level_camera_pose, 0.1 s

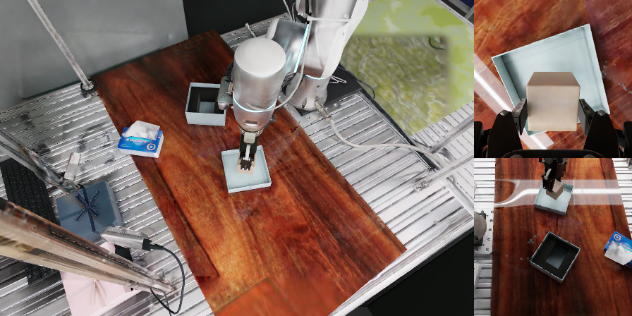R 53 791 406, 0 100 0, 13 0 99, 56. Camera 893, 2 89 46, 100 -3 0
R513698351500600500513500599056

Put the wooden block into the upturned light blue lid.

R514700352500600501514499599040
